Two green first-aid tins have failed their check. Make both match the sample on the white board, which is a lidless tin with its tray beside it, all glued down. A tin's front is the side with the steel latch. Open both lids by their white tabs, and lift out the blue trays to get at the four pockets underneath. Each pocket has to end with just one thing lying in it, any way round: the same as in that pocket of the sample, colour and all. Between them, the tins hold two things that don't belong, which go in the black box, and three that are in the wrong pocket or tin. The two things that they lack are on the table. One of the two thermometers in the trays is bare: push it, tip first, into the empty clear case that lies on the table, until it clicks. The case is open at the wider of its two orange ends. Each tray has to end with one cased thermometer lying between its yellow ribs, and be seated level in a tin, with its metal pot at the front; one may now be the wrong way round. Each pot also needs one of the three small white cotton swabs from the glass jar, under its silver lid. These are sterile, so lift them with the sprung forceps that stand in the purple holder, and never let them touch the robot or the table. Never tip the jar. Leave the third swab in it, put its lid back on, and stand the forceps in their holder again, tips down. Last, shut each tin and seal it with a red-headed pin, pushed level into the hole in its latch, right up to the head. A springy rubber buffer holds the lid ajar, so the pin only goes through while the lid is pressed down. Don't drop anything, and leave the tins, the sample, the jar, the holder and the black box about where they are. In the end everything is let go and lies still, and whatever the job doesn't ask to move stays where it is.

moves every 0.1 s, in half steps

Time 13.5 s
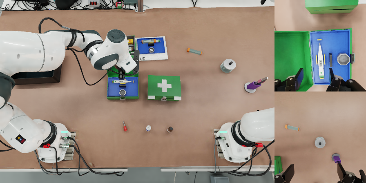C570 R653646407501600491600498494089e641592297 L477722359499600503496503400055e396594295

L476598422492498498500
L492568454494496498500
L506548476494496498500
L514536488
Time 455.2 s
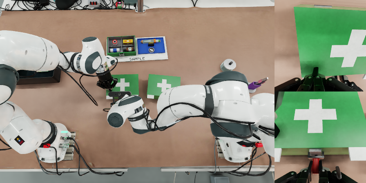C570 R475753326500587550600499502015e571625283 L457741337515591462599487510000e395594298

R500496546 L488532486504506500500
R500496546 L488532484504506500500
R500496542 L486532484504506500500
R498496538 L486532482504506500500
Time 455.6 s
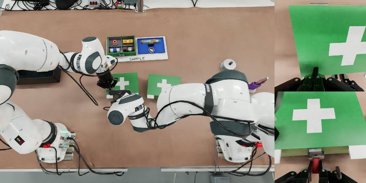C570 R475753327500587549600499503015e571625284 L458741338516591462599487510000e395594298

R498496534 L486532482504506500500
R498496532 L486532480504506500500
R498496532 L486532480504506500500
R498496532 L486532480504506500500
R498496532 L486532480504506500500
R498496532 L486532480504506500500
R498496526500504502520 L486532480504506500500
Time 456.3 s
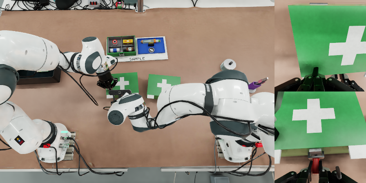C570 R475753328500587549600499503015e571625284 L458741338516591462599487510000e395594298

R500498520500504502520 L486532480504506500500
R500498514500504502520 L486532480504506500500
R500500504500502500512 L486532480504506500500
R500502492 L484532480502506500500
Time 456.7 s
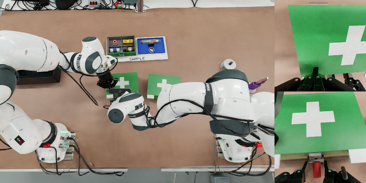C570 R475753330500587550600499502035e571626285 L458741338516591462599487510000e395594298

R500502488 L484532480502506500500
R500502488 L484532480504506500500
R500500488 L484532480504506502500
R500500488 L484532480504506502500
R502500490 L484532480504506502500
R502500492 L484532480504506502500
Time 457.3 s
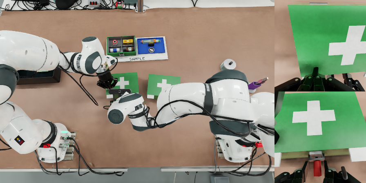C570 R475753329499587550600499502035e571626284 L458741338516591462599487510000e395594298

R502500494 L484532480504506502500
R502500494 L484532480504506502500
R502500494 L484532480504506502500
R502500494 L484532480504506502500
R502500494 L484532480504506502500
R502500494 L484532480504506502500
R504500496 L484532480504506502500
R504500496 L484532480504506502500
R504500498 L484532480504506502500
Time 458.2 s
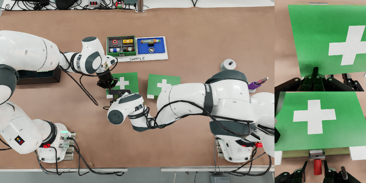C570 R475753328499587550600499503035e571626284 L458741338516591462599487510000e395594298

R504500500 L484532480504506502500
R504500500 L484532480504506502500
R504500500 L484532480504506502500
R504500500 L484532480504506502500
R504500500 L484532480504506502500
R504500500 L484532480504506502500
L484532480504506502500
L484532480504506502500
L484532480504506502500
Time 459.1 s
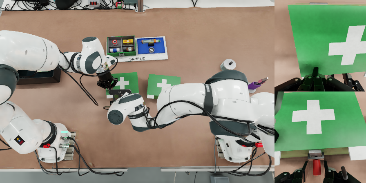C570 R475753328500587550600499502035e571626284 L458741338516591462599487510000e395594298

L484532480504506502500
L484532480504506502500
R500492494 L484526480504506502500
R500484490 L484518480504506502500
R500470482 L484508480504506502500
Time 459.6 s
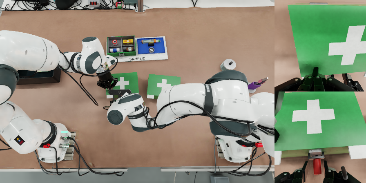C570 R475753328500587550600499502035e571625284 L458741338516591462599487510000e395594298

R502458476 L484496480504506502500
R506442470 L484476480504506502500
R508428464 L484456480504506502500
R522402464 L464428480504506502500
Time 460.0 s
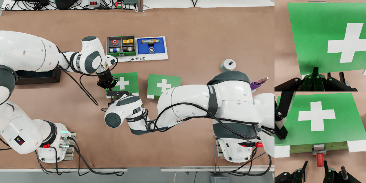C570 R473748324500587550600499501035e572624282 L458740337516591462599487510000e395594297

R534382464 L444402484504506502500
R580380476 L406388486506506502500
R624386486 L374384488506504502500
R646404492 L366400484506502502500
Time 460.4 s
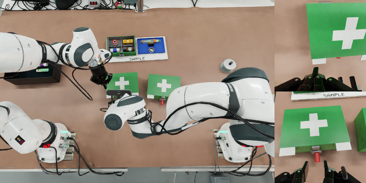C570 R478732320500586550600500499035e581613280 L450724338515591460599487508000e384590288

R650420496 L372416480506502502500
R628438498 L398440476508502500500
R602454502 L422460476508504502500
R570472504500494500500 L446482478506506502500
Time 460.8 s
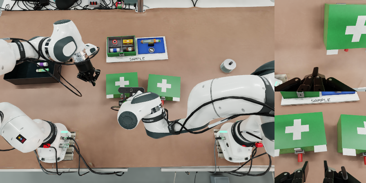C570 R493723319502587549600499499035e594602280 L438714337516591461599487510000e374588277

R546486506500494502500 L462496480506506502500
R528492508502494502500 L472504484506506502500
R520496508502494502500 L474506486506506502500
R516496510502492502500 L474504488506506502500
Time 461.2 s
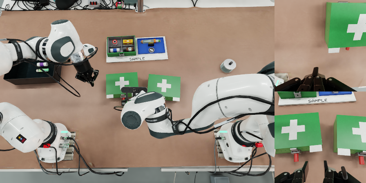C570 R496722319502587549600498498035e596601280 L436713336516591461599487510000e372588275

R514494510502492502500 L476504490506506502500
R514494510502492502500 L476504490506506502500
R514494510502492502500 L476504490506506502500
R514494510502492502500 L476504490506506502500
R514494510502492502500 L476504490506506502500
R512492508500494504500 L480502490506504502500
R510492506 L486500492
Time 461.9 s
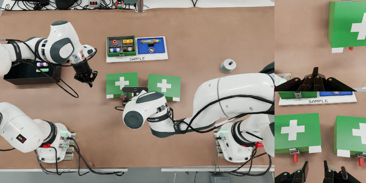C570 R497722320501587550600499500035e597600280 L434714335514591462599488508000e372588274

R508492504 L494498496
R504494502
R500496500
hold
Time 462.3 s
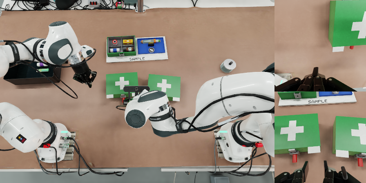C570 R498722320500587549600499500035e598599280 L433713335514592462599488508000e370588273

L500502502
hold
hold
hold
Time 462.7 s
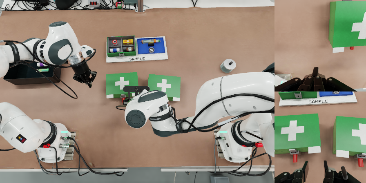C570 R498722320500587549600500501035e599599280 L433714335514592463599488508000e370588273

hold
hold
hold
hold
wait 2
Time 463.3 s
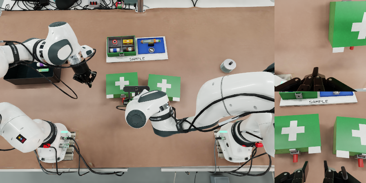C570 R498721320500587549600500501035e599599280 L433713335514592464599488507000e370588272

hold
hold
hold
L500502502500500500540
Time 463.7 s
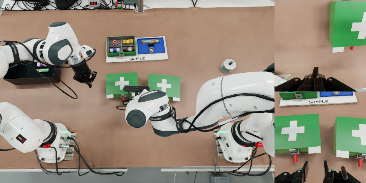C570 R498721320500587549600500501035e599599280 L433713335514592464599487507000e370588272

L500502502500500500540
L500502500500500500539
L500502500498500500527
L500500500498500500513
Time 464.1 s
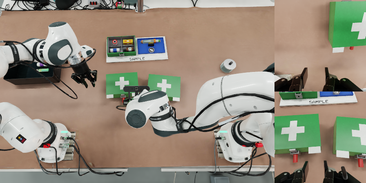C570 R498721320500587549600500501035e599599280 L433714335514592464599487507039e370588272

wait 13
L502500502
L502500504
L502500504
L502500502
hold
hold
hold
hold
hold
hold
hold
hold
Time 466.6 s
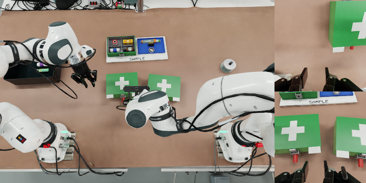C570 R498721320500587549600500501035e599599280 L433713335514592463599488508040e370588273

hold
hold
hold
hold
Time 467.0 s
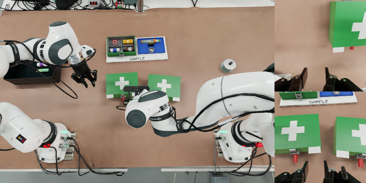C570 R498721320500587549600500501035e599599280 L433714335514592463599488508040e370588273

hold
hold
hold
hold
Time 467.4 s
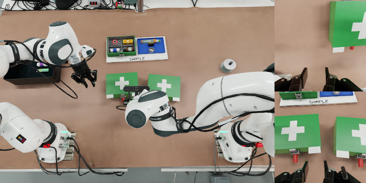C570 R498721320500587549600500501035e599599280 L433714335514592463599488507040e370588273

hold
hold
hold
hold
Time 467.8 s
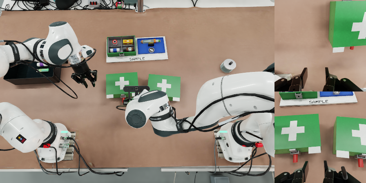C570 R498721320500587549600500501035e599599280 L433714335514592463599488507040e370588273

hold
hold
hold
hold
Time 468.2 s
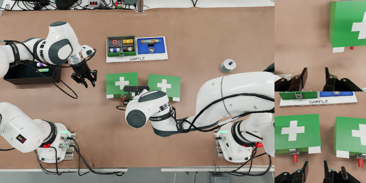C570 R498721320500587549600500501035e599599280 L433714335514592463599488507040e370588273

done
